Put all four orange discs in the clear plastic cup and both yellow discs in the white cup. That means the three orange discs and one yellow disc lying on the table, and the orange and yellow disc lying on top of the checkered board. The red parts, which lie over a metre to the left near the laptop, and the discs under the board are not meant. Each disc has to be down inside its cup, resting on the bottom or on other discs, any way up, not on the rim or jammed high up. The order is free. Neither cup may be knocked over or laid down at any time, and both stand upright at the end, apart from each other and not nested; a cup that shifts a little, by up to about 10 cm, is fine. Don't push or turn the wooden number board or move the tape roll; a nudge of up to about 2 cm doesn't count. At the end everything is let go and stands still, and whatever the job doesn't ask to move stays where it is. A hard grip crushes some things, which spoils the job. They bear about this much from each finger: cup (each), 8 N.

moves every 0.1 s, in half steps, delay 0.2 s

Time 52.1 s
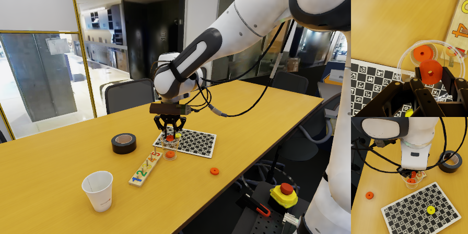C526 R497610417501600498401502510035e571487345

R501520502505500502514
R501514502505500502500
R501510502
R500510500504500505496
R500488500504500505490
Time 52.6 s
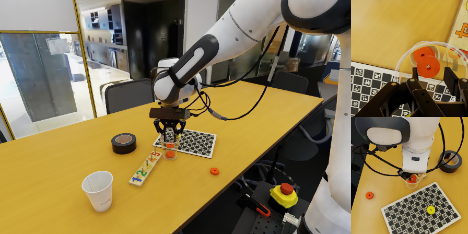C526 R497613418502600498401502510049e570488347

R500466500504500505492
R507430495
R512398492
R538404476
R561420463
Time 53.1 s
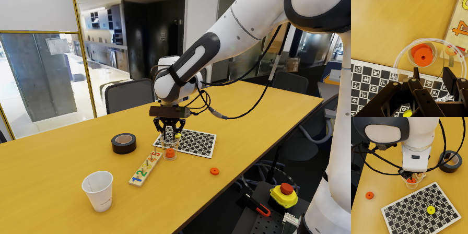C526 R496606418500600500401500510039e573486344

R581458452498500501517
R595490445498498501517
R600512441498498501515
R598524442499496503505
R595530445
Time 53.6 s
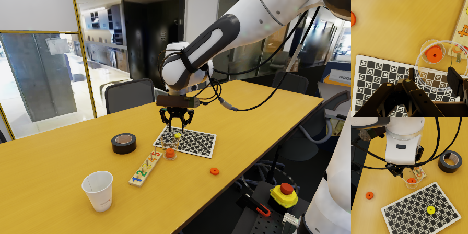C526 R509600412502600499401502512056e581481336

R592532448502496506500
R588534449502496506500
R586534450502496506500
R585536453504494505500
R584538455504494505500
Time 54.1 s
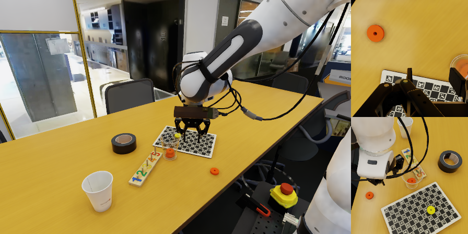C526 R522607404502600498401502513055e588479330

R582540456504494505500
R575540460502496506500
R559528468502496506500
R548524474504496505500
R540520481504496505500
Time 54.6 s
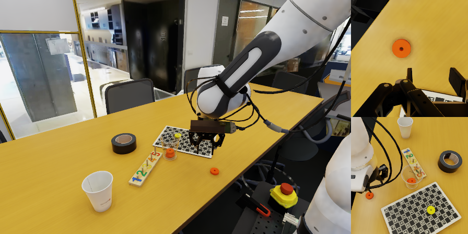C526 R536617396502600498401503512055e592478326

R536518483504496505500
R533516486504496505500
R530510489504496505500
R524508491504494505500
R521508494502494506500
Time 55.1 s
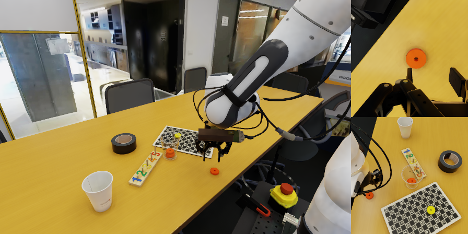C526 R541622394502600499401502512055e593478326

R520508495502496506500
R518510496502496506500
R516508496502496506500
R512506498502496506500
R511502500502496506500
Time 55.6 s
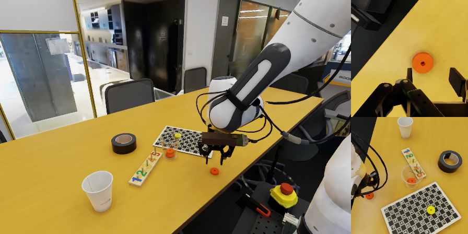C526 R543623392502600499401502512055e593478326

R509500501
R507500502
R507500502
R506498500
R502498499
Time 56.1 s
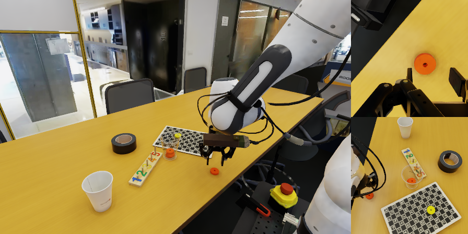C526 R544624393501600500401501510055e593478326

R499496496
R496494495
R496496495
R497496497
R497498497
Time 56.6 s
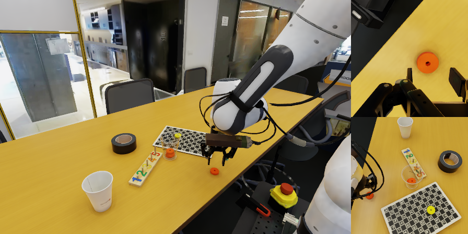C526 R544624393499600500400499510055e594478325

hold
hold
hold
hold
hold
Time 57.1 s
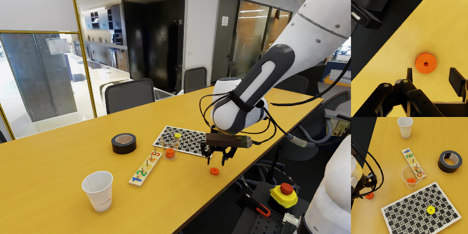C526 R544624392499600500400499510055e593478326

R502518499
R501534497
R500546500
R499556503
R498552505
R496546508
R496534508
R494524508
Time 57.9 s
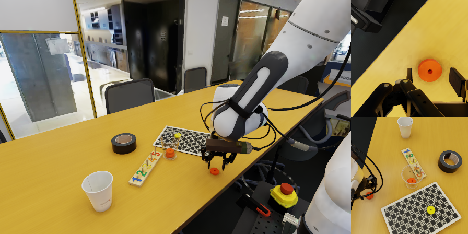C526 R545630391499600500401499510055e591479329

R494516508
R494512508
R493510511502500499464
R495512510502500499464
R494510508499500498467
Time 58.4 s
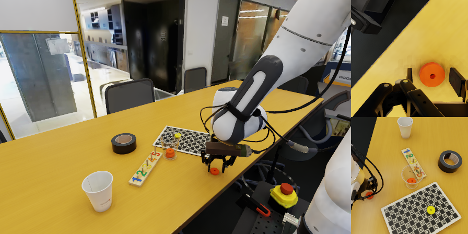C526 R545632391499600500401499510048e589479332

R496508508499500498477
R496506506499500498485
R499506503499500498485
R500484500499500498485
R500462500
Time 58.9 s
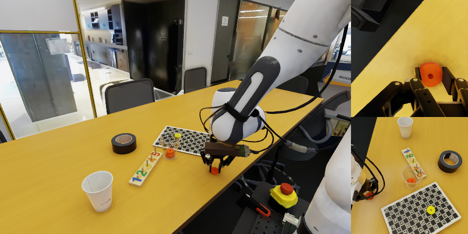C526 R544632393499600500401499510035e589479332

R489424504
R478386510
R459372517
R448372521
R442392521
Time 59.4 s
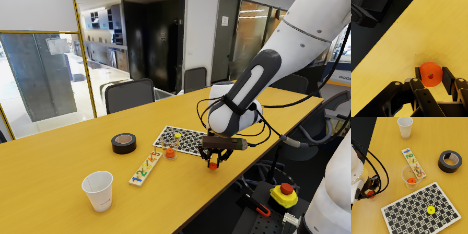C526 R540623396500600499400500509035e591479329

R437412520
R432430524
R428442526
R423452530497504497490
R420462533497504497490
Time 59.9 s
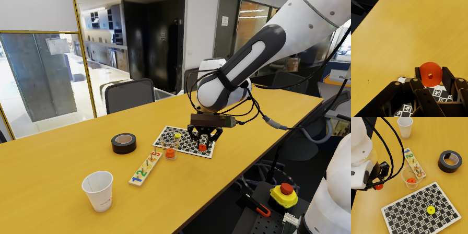C526 R526606403498600502400498508035e592478326

R417468536497506497490
R415474537497506497490
R414478537495506498490
R419482535495504498490
R437484527495504498490
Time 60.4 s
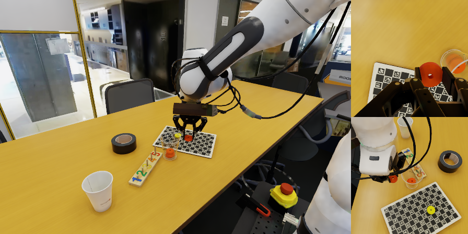C526 R513602410499600502400498508035e585480332

R446488521495506498490
R454490514495506498490
R459488510497506497490
R465488508497506497490
R472486504497504499490
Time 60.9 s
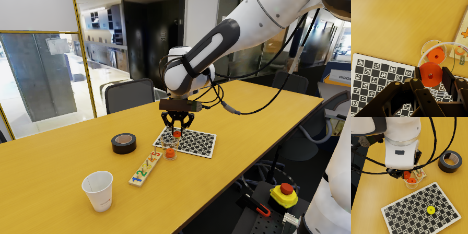C526 R503602416499600501400499508035e578483339

R481486500
R487488498
R489490498497506497490
R486492497497506497490
R484494497497504499490
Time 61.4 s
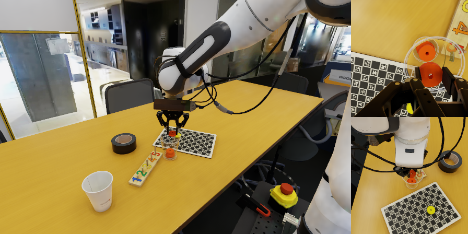C526 R499603418499600501400499508035e575484341

R488492496
R492488494
R495486493
R497482492
R497482492
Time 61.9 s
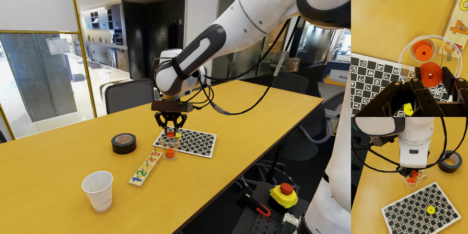C526 R497605418499600501400499508035e573485343

R497482492
R499484492
R504486492
R506490494
R508492497
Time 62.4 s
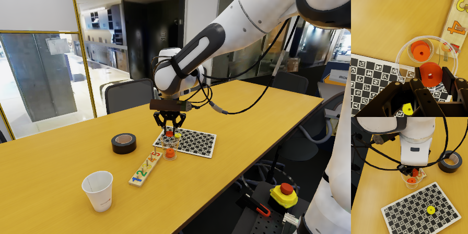C526 R496604418500600501400500509035e573485343

R508494497
R506496498
R503500497
R502502495
R502504495
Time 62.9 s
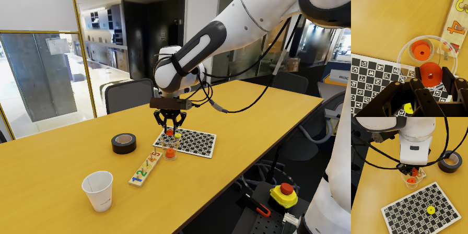C526 R496602418500600500401500510035e574485343

R503504497
hold
hold
hold
hold
hold
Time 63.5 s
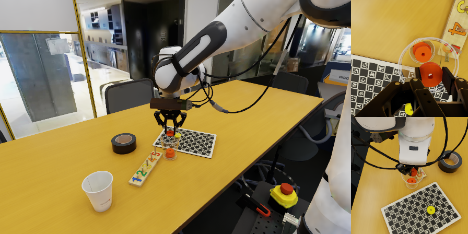C526 R497603417500600500401500510035e574485343

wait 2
R499514503
R497530503
R497544503
R495554504
R494554506
R493552509
R493542509
R493534509
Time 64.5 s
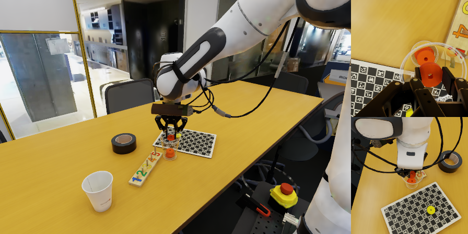C526 R498609416500600500401500510035e573486343

R493526509500500500514
R493520509
R493516509
R493514509500500500496
R493492509500500500490
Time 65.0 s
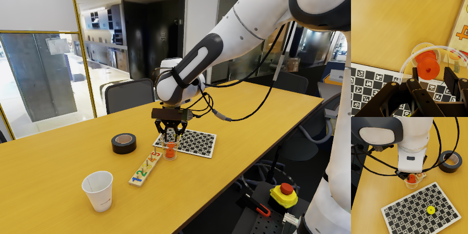C526 R498612416500600500401500510049e571487345

R493470509500500500492
R495430515
R497398516
R509402537
R520420556
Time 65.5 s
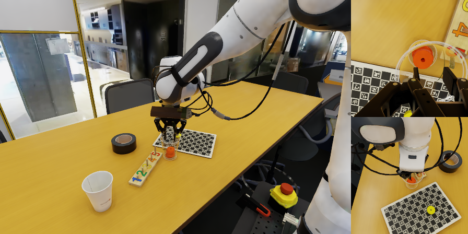C526 R496607418499600501401499510039e572486345

R526462573497498497517
R528498585496498495517
R525528587496496495514
R517546589496496495505
R513556589494496496500
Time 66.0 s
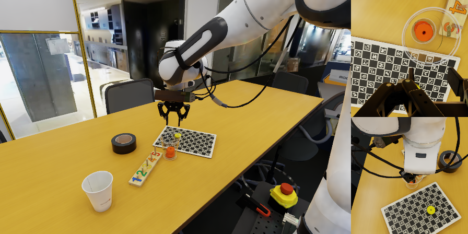C526 R502600432499600502401498512056e573487347

R509558590497496497500
R506560589
R502556584
R498544566
R497538556
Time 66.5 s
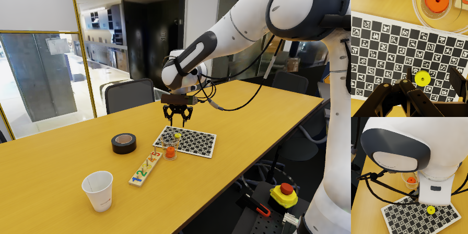C526 R506609444500600500401500512056e569493355

R494534549
R495530544
R495526540
R496522536
R496520531
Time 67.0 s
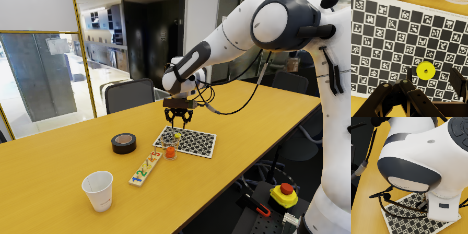C526 R506616451500600500401500512056e566498361

R497520527
R495520523
R495520523
R497518520
R496512518
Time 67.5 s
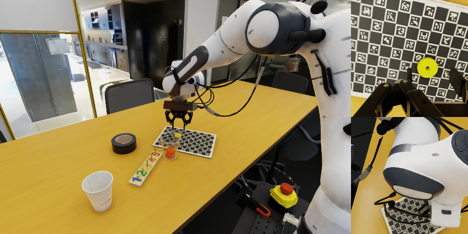C526 R507619453500600500401500512056e565500364

R495508517
R495504517
R495502515
R497502514
R497502514
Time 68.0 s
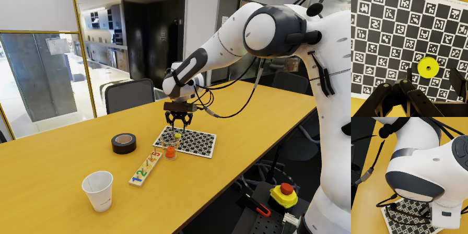C526 R507620454500600500401500512056e565501365

R498502511
R496502506
hold
hold
R501498496
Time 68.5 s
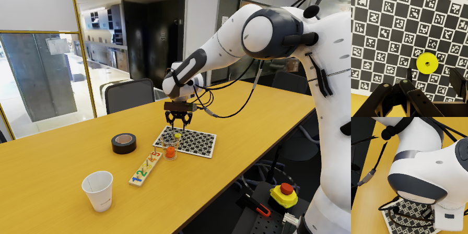C526 R506621456500600501401500510056e564502366

R502498495
R503498497
R503498497
R503498497
R501498497
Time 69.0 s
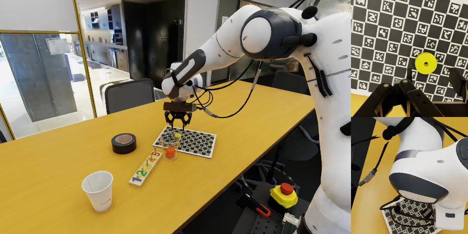C526 R506621456500600500401500510056e564502366

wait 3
R501512497
R502526495
R502538495
R501548497
R500544500
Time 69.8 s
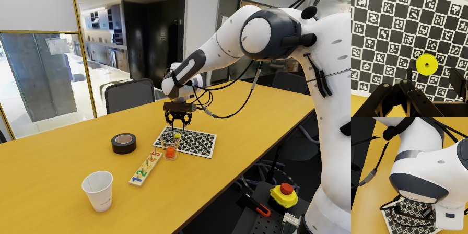C526 R506622455501600499401501510056e563503366

R499538503
R497526503
R498516505
R496510506
R496508506
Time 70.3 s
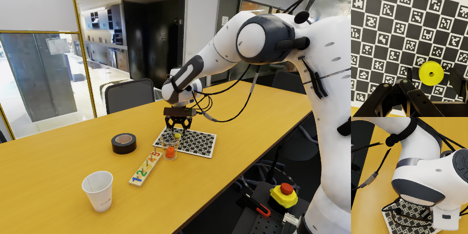C526 R507628455501600498401502510056e562505368

R498508505503500503464
R498508505503500503464
R499508503503500503466
R500508500503500501476
R501506497501500502485
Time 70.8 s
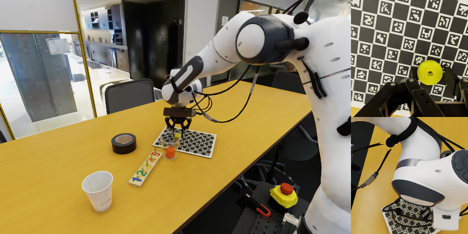C526 R506628456500600500401500511035e562505368

R503506497500500500485
R503484497500500500485
R503464497
R498424488
R492384477
R482366455
R477362436
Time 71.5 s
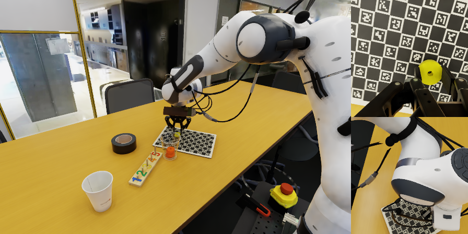C526 R505624456499600501401499510035e563503366

R474382422
R476406415497504497490
R477428411496504495490
R478440410498506494490
R476448409498506494490
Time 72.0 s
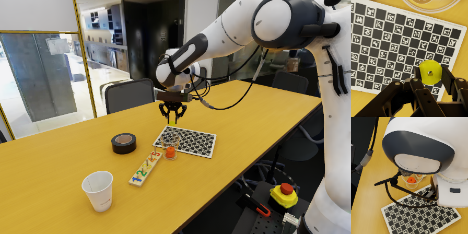C526 R497604446497600501400497508035e566495357

R476450409498506494490
R475454407498504494490
R476456409500504494490
R476460409500504494490
R476462409499504492490
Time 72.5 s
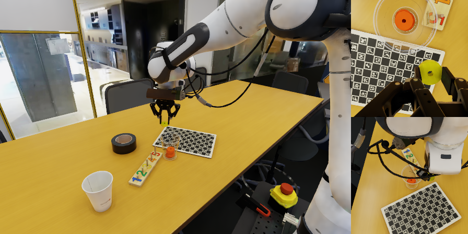C526 R488598431496600500400497508035e567491350

R476466409501504491490
R475468411501506491490
R475472413502506493490
R475474413502504493490
R478476414504504492490
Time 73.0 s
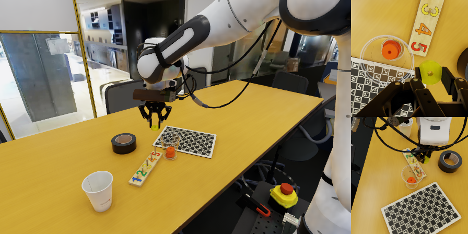C526 R478596415496600499400496508035e567488344

R476478415504504492490
R474480416504504492490
R475480418504504492490
R474482420504506492490
R474484420504506492490
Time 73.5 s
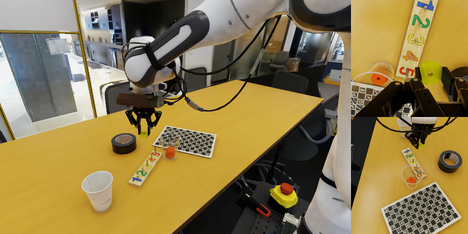C526 R469595399497600498400497508035e566487340

R474486420504504492490
R472488423506504492490
R472490423506504494490
R470494423506504494490
R467498427504506494490
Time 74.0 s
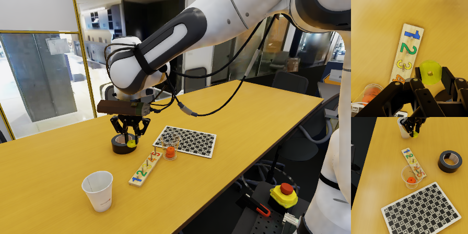C526 R461595383497600498400497508035e564487337

R464502428504506494490
R461506431504506494490
R455508433504504494490
R449508435507504495490
R449508442507504495490
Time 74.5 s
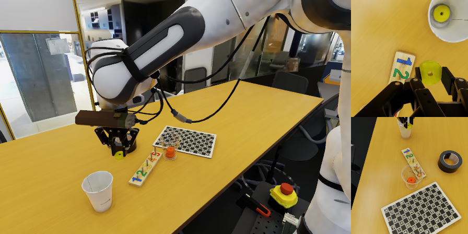C526 R454597366499600497400499508035e561488334

R457504458506504498490
R461504469506504498490
R465502479506506498490
R469500484506506498490
R471500483506506498490
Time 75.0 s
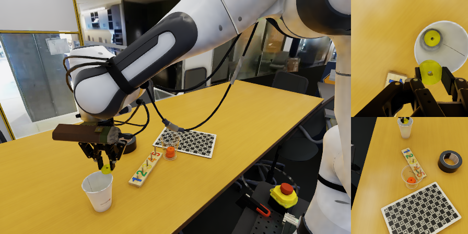C526 R448600356499600497400499508035e557490332

R472498487506504498490
R479496495506504498490
R480496497506504498490
R480498499506504498490
R480500497506504498490
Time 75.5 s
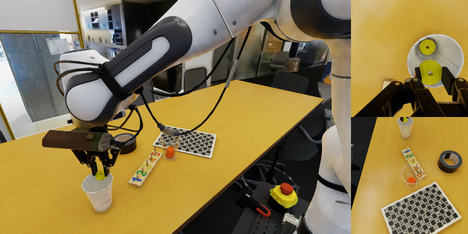C526 R446601352499600497400500508035e555491332

R479502495506504498490
R482500496506504500490
R483496500506504500490
R486492503506504498490
R489490504506504498490
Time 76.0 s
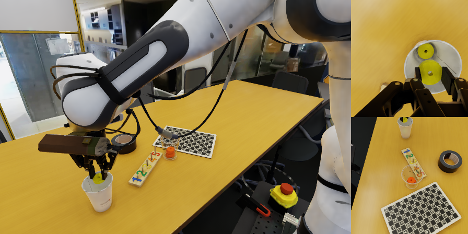C526 R444603351499600497400499508035e554492332

R489488506506504498490
R489488506506504498490
R491490505504504499490
R497494503
R501498504
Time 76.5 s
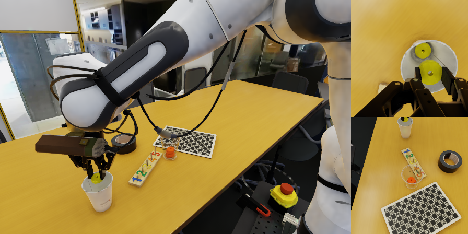C526 R443602351498600500400498509035e553492332

R503500503
R503500503
hold
hold
hold
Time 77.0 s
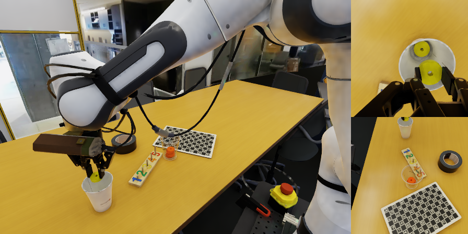C526 R443602352500600500401500510035e552493332

hold
R501516497
R502534499
R502546499
R500554500
R498548501
R498538501
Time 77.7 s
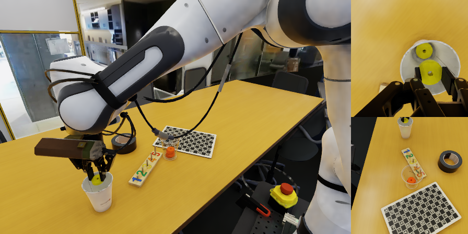C526 R443607351502600499401502510035e551494333

R499524503501500504514
R501514502
R501508502
R499504503502502506496
R499484503502502506490
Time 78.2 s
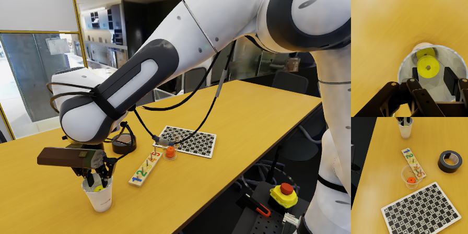C526 R443611351502600499400502510049e549496334

R501464502502502506492
R506428500
R511394500
R526382495503500501540
R539384490500500500540
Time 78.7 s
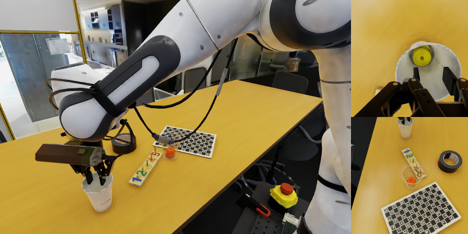C526 R442606352500600500401500510039e551494333

R544410486497500499540
R543434483497500499537
R536464483496500499527
R530484483496500499518
R524496483494500500509
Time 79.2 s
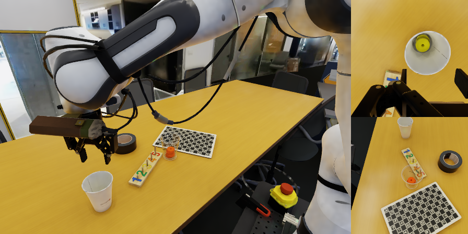C526 R445589352500600503401499510078e558489330

R520498484493500498500
R518498485494500500500
R516496486
R516494490
R513494493
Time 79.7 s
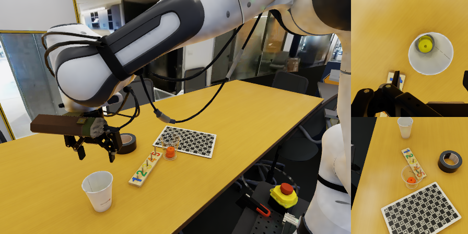C526 R447589351500600501401500511087e560488330

R508494497
R504498501
hold
R498502505
R495502504
